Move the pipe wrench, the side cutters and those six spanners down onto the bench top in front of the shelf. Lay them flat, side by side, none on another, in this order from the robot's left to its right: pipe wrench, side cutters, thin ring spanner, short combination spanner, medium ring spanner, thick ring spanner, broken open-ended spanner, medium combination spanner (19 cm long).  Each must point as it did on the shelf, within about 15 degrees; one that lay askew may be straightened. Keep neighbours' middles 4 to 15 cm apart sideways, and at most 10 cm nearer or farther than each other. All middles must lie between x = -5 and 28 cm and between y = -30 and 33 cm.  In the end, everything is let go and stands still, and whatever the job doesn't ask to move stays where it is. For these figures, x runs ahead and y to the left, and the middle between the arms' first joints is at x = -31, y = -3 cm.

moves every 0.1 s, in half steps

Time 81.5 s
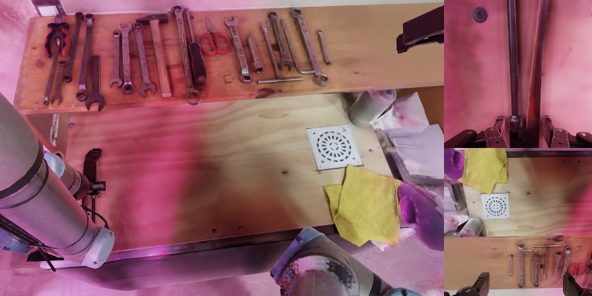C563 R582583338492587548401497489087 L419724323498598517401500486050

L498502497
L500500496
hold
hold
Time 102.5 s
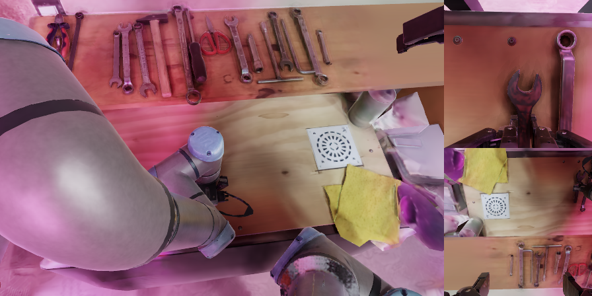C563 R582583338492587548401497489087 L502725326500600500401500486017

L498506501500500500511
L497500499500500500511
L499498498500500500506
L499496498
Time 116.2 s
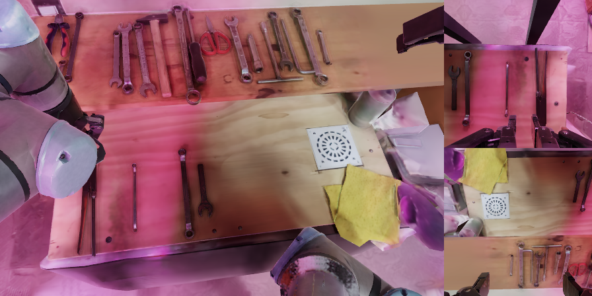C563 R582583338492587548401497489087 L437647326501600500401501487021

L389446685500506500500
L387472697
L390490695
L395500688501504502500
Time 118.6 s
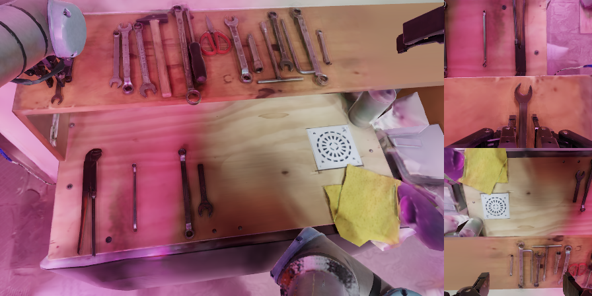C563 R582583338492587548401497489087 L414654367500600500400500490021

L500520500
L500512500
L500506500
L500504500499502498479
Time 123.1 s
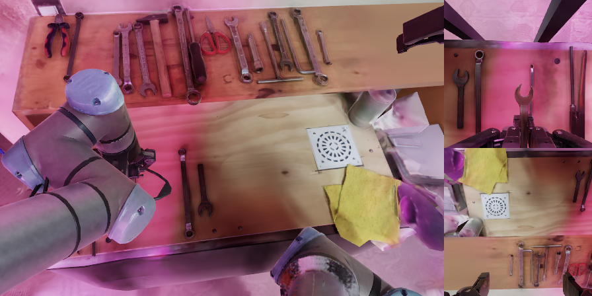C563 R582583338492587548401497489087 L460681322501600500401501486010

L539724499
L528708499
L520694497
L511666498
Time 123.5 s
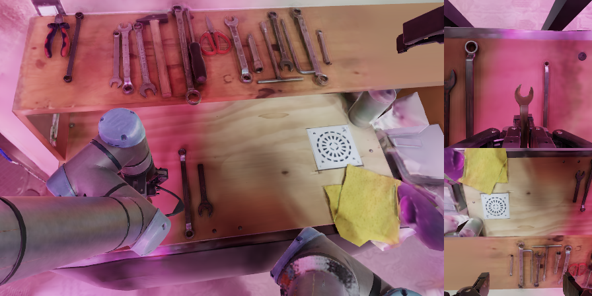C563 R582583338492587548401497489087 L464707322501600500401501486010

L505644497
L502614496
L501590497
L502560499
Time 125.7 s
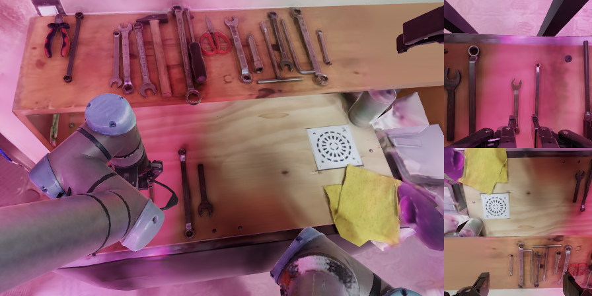C563 R582583338492587548401497489087 L460690322500600500401500486021

L454270502
L447274517
L439278531
L422300565500502500500
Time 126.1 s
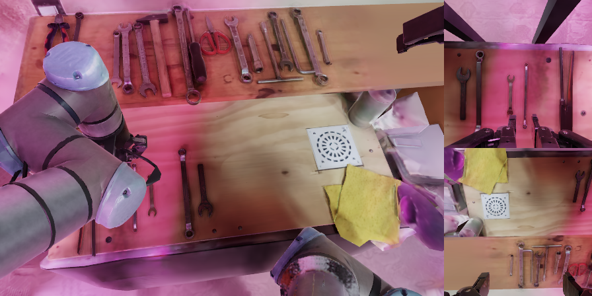C563 R582583338492587548401497489087 L454663324500600500401500486021

L411322595
L400364631500504500500
L392400659500506500500
L387440678500506500500
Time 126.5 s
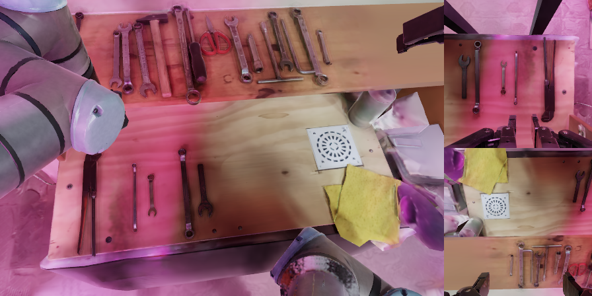C563 R582583338492587548401497489087 L444645338501600500401501487021

L387468693500506500500
L385488698
L386498703500506500500
L390504695
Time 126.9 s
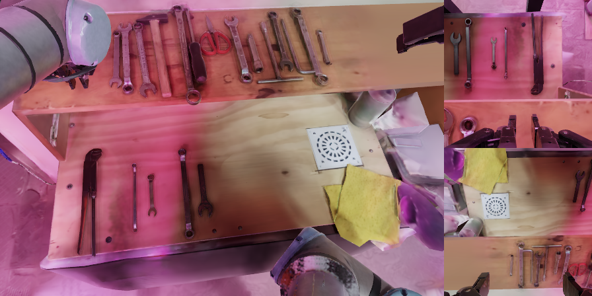C563 R582583338492587548401497489087 L430642362501600500401501490021

L395508688
L413508655501504502500
L429508624
L452506582
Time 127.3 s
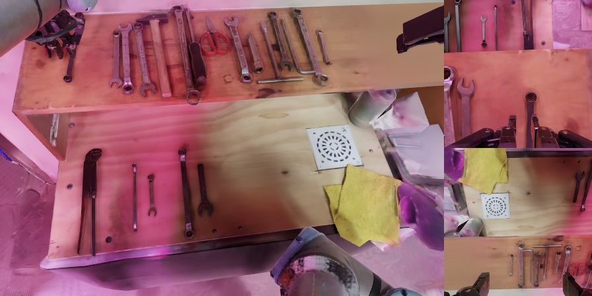C563 R582583338492587548401497489087 L420643381500600500400500491021

L470506550
L484504527
L491504512
L495502508
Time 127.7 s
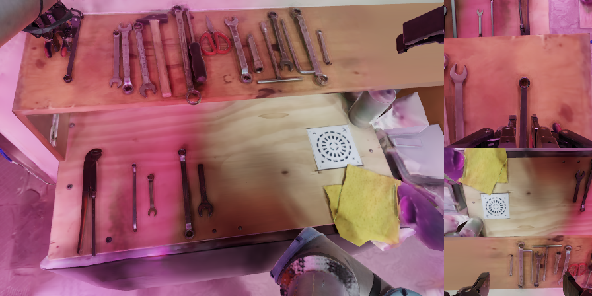C563 R582583338492587548401497489087 L417643386500600500400500492021

L498502504
hold
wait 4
L499530498
L497560499
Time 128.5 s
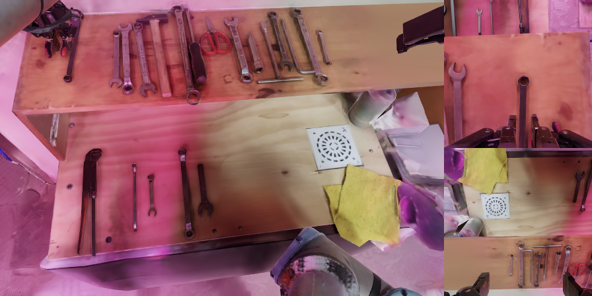C563 R582583338492587548401497489087 L417644386500600500400500492021

L497574499
L497578499
L500564500
L500548500
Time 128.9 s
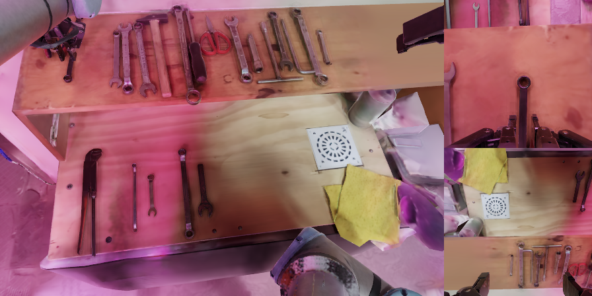C563 R582583338492587548401497489087 L417652386500600500400500492021

L500532500
L499520498
L499512498
L501506497
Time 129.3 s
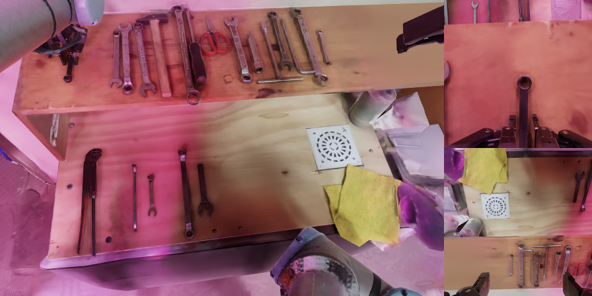C563 R582583338492587548401497489087 L417655386500600500400500492021

L499504498499500498479
L502502499499500498479
L500502500499500498479
hold
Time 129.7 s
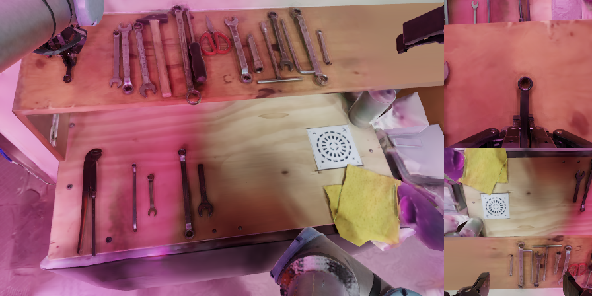C563 R582583338492587548401497489087 L416656386500600500400500492011

L500486500500500500489
L500472500500500500489
L501450494500500500489
L502428492
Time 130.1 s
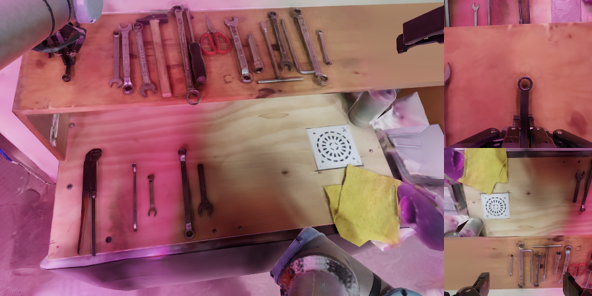C563 R582583338492587548401497489087 L416655386501600499400501492010

L504424483
L504428476
L505446481
L505464485
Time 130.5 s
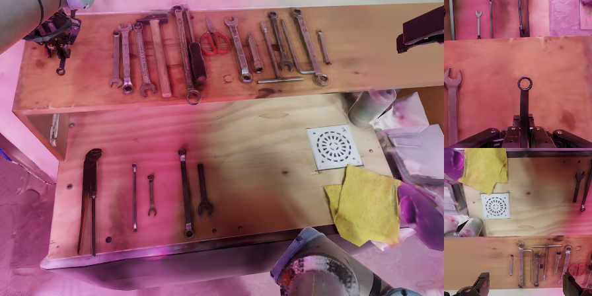C563 R582583338492587548401497489087 L417646383501600499400501492010

L504478491
L502486496
L501492497
L502494499
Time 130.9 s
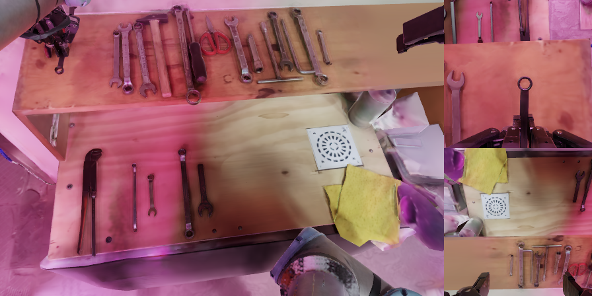C563 R582583338492587548401497489087 L417644383501600500400501492010

L502494499
L502496499
hold
hold
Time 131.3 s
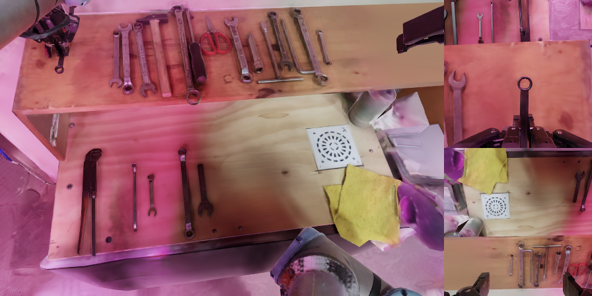C563 R582583338492587548401497489087 L417644382501600500400501492010

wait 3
L511502479
L523500457
L549500416
L569498377500498500490
L589498344
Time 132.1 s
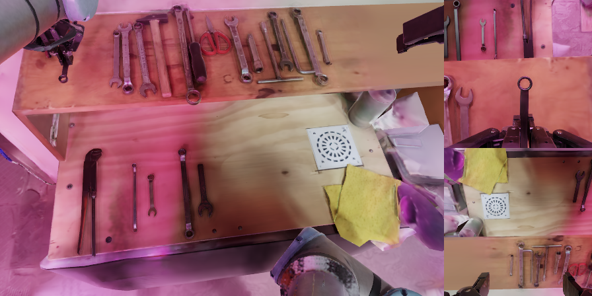C563 R582583338492587548401497489087 L422643374501600500400501492011

L599498323500496500490
L605498310
L610498302
L611500299500496500490
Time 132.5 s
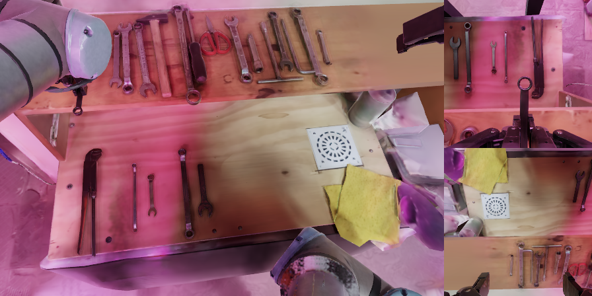C563 R582583338492587548401497489087 L433643355500600500400500490011

L611500297
L611500297500496500490
L611500297
L612508298500496500490
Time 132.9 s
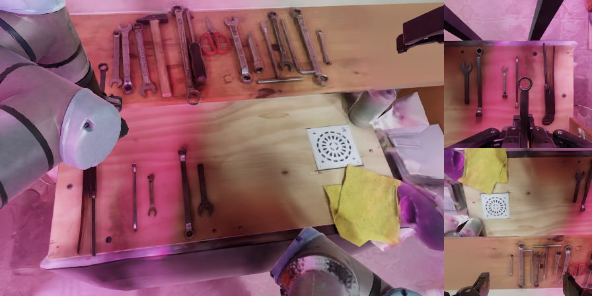C563 R582583338492587548401497489087 L447642330500600500401500489011

L614518300500494500490
L611558323
L610596347
L599642394
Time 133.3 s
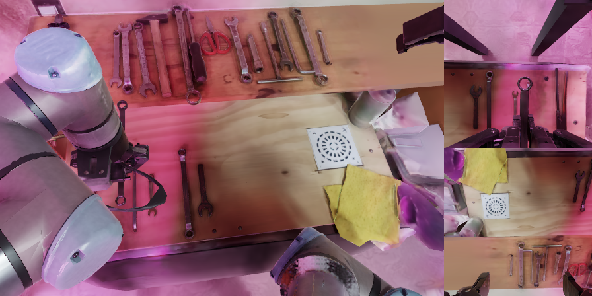C563 R582583338492587548401497489087 L463648306500600500401500487011

L588676433
L578698463
L570712485
L560718502
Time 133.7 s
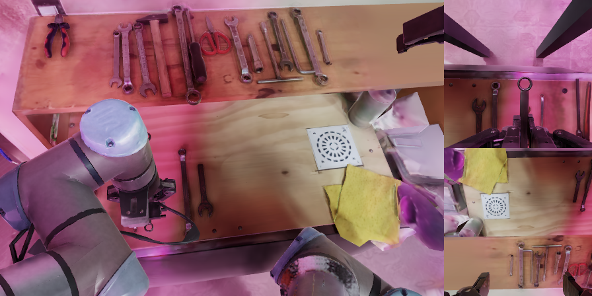C563 R582583338492587548401497489087 L472667300500600500401500486011

L552722515
L536720534
L523716552
L509696560
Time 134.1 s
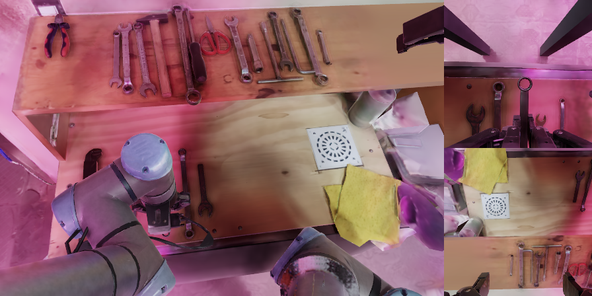C563 R582583338492587548401497489087 L478697304500600500401500486011

L498678565
L497652556
L494634544
L495610529
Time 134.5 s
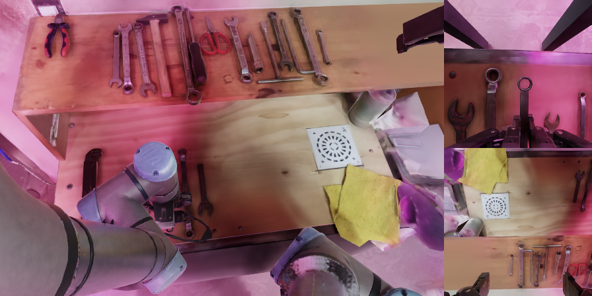C563 R582583338492587548401497489087 L478716311500600500401500486011

L496590517
L498564508
L499540506
L499524503500500500514
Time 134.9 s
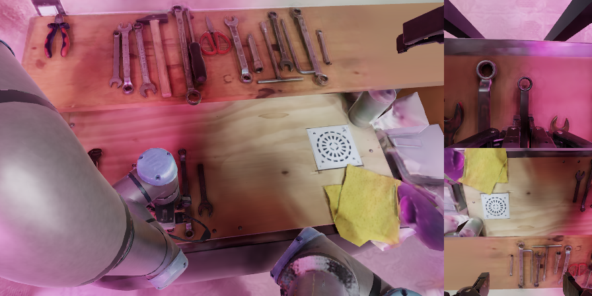C563 R582583338492587548401497489087 L478724312500600500401500486011

L501512502500500500512
L500506500500500500512
L500502500498500501512
L500500500498500501505
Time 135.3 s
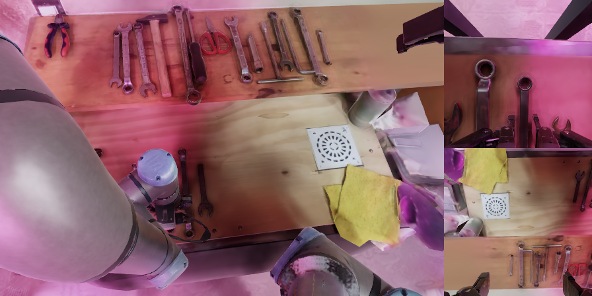C563 R582583338492587548401497489087 L478725312500600500401500486023

hold
hold
hold
hold
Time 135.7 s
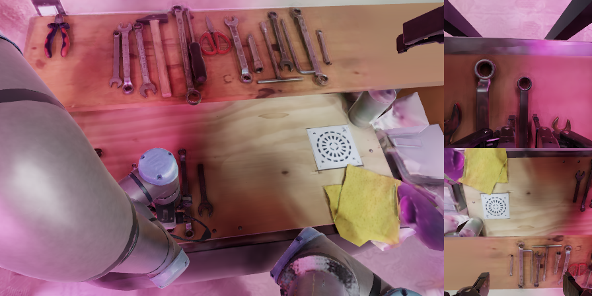C563 R582583338492587548401497489087 L478726312500600499401500486022

L500474500
L500448500
L490398499
L479356497
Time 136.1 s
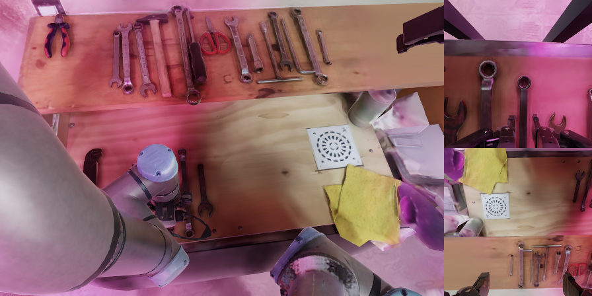C563 R582583338492587548401497489087 L478720312500600499401500486022

L465320496
L455296495
L445284494
L437278494
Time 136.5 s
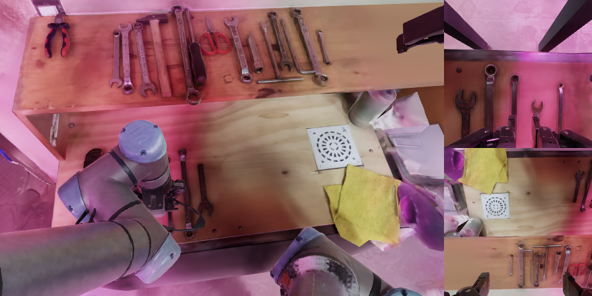C563 R582583338492587548401497489087 L473696312500600499401500486022

L432274497502500499540
L429274499502500499540
L420278515502500499540
L412284529500500500540
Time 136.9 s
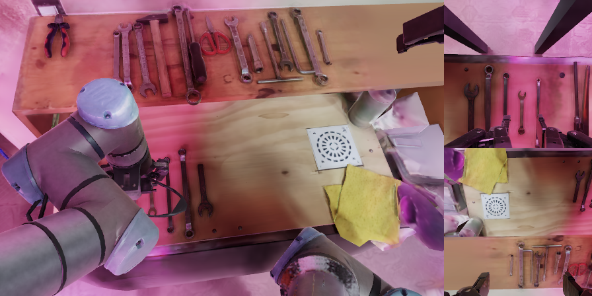C563 R582583338492587548401497489087 L465670313500600500401500486042

L398308563503500501535
L388328593506500501521
L380370629508500502508
L374406658511498503508
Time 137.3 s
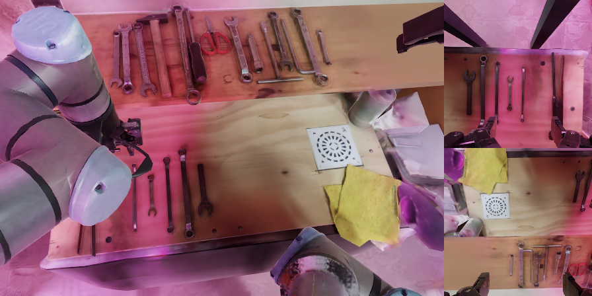C563 R582583338492587548401497489087 L453649323500600501401500486070

L374442680511498503500
L374470691513498502500
L375488700513498502500
L375498705513498502500
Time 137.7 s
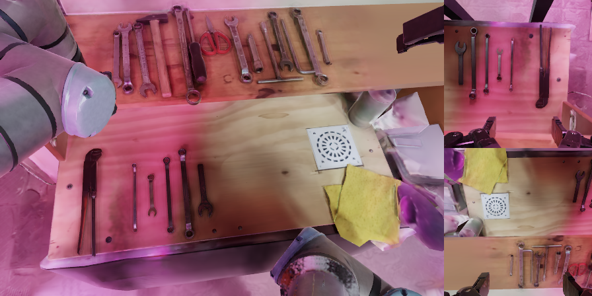C563 R582583338492587548401497489087 L438643345499600506401500485070

L374502706513498502500
L375506707511498503500
L375506707511500503500
L375508707511500503500
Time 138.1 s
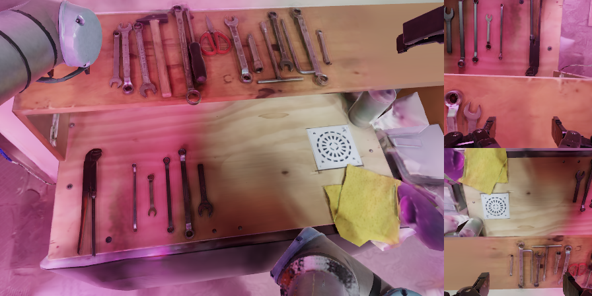C563 R582583338492587548401497489087 L423643370499599511401500485070

L381508699511500503500
L386508688511498503500
L406506655508498502500
L423506626508498502500
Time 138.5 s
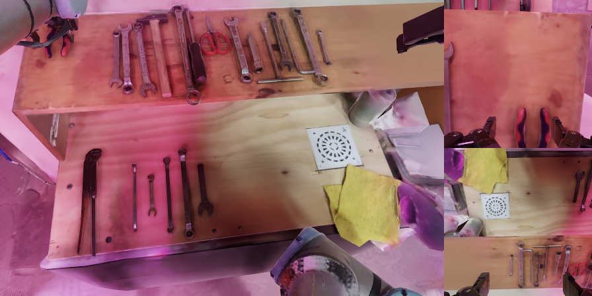C563 R582583338492587548401497489087 L410643392498599515401500485070

L448506584
L468506551
L482504528
L492504514
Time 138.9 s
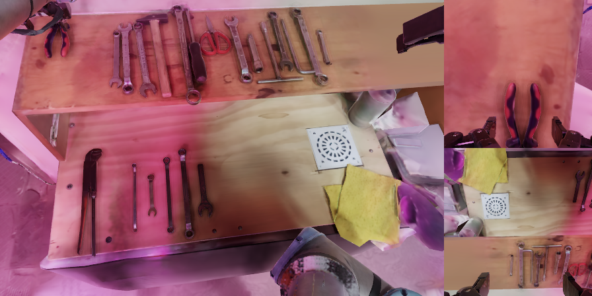C563 R582583338492587548401497489087 L405644400497599517401500484070

L495504508
L499504506
L499504503
hold
